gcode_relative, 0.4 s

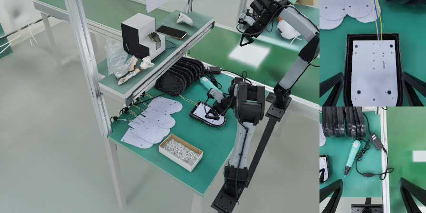R 281 -352 302, 46 3 -89, 1 -100 -2, 98. L 270 -12 63, 65 6 -76, 7 -100 -2, 97. Camera -85 952 1059, 41 -59 -70, -82 -58 0

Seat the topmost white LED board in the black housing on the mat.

T1 G91 G1 X0.0 Y0.0 Z0.0 A0.0 B0.0 C0.0 S98.2
T2 G91 G1 X-7.6 Y0.0 Z27.7 A-0.1 B0.2 C0.2 S98.2
